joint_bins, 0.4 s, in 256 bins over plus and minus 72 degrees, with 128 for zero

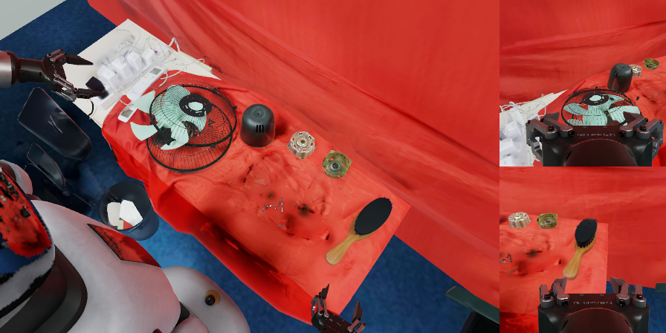R joints -116 71 60 137 20 -39 -24, 330 -309 115, 78 17 -60, 20 -98 -1, 70. L joints 142 -53 -113 -123 -52 34 52, 301 453 281, 75 -32 -58, -40 -92 -1, 102. Camera 120 -212 960, 33 30 -90, 67 -74 0

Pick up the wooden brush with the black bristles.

149 106 82 124 164 125 210 175 128 128 128 128 128 128 128 255
